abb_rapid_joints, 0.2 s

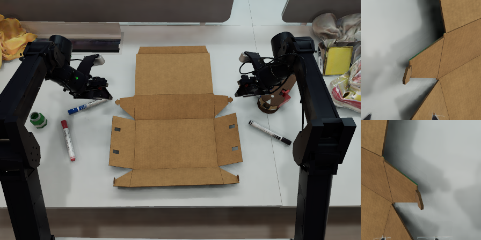R joints 2 138 132 -79 -32 -16, 486 -194 89, 2 52 -85, 32 -81 -49, 32. L joints 1 128 116 -70 31 12, 464 222 89, 8 -52 -85, -24 -84 49, 32. Camera -2 -2 848, 46 -1 -89, 1 -100 1
T_ROB_R: MoveAbsJ [1.9,137.7,131.7,-79.2,-32.1,-15.9], vmax, fine, tool0;
T_ROB_R: g_MoveTo 31.6;
T_ROB_L: MoveAbsJ [0.5,128.5,115.9,-70.1,30.8,12.3], vmax, fine, tool0;
T_ROB_L: g_MoveTo 31.6;

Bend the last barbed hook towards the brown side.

T_ROB_R: MoveAbsJ [2.0,137.4,131.1,-78.7,-32.3,-15.8], vmax, fine, tool0;
T_ROB_R: g_MoveTo 32.3;
T_ROB_L: MoveAbsJ [0.5,128.5,115.9,-70.2,30.9,12.3], vmax, fine, tool0;
T_ROB_L: g_MoveTo 31.5;
